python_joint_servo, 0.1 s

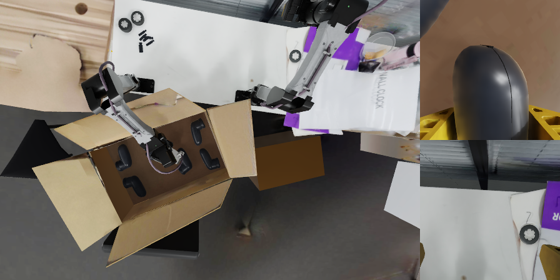R joints -13 77 96 -84 -6 -11, 274 -355 288, 45 1 -90, 0 -100 -1, 94. L joints -144 101 61 -31 19 -36, -332 130 41, -44 7 -89, -83 34 44, 50. Camera -115 -35 942, -13 -7 -99, 11 -99 6
right.servo_j([-0.228, 1.349, 1.684, -1.461, -0.105, -0.198])
right.gripper.move(0.094)
left.servo_j([-2.511, 1.763, 1.072, -0.547, 0.329, -0.632])
left.gripper.move(0.050)

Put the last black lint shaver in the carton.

left.servo_j([-2.528, 1.750, 1.062, -0.515, 0.342, -0.637])
left.gripper.move(0.010)
